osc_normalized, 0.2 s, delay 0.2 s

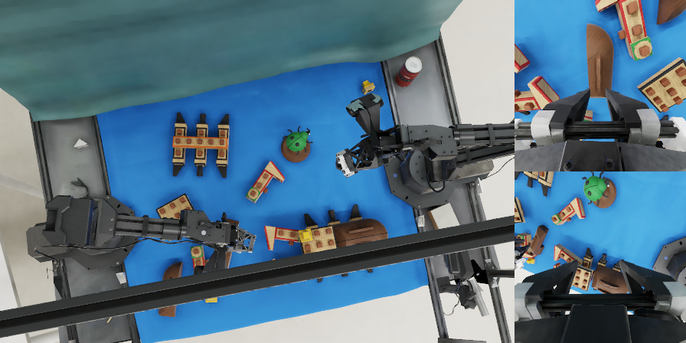R 23 -223 265, 6 30 -95, 24 -93 -28, 66. L -90 117 105, 1 1 -100, 41 91 1, 23. Camera -193 47 1399, 20 -3 -98, -18 -98 0

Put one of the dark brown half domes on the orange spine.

[0.000, 0.000, 0.000, 0.000, 0.000, 0.000, -0.97, 0.004, 0.006, -0.033, 0.012, 0.006, -0.002, 0.35]
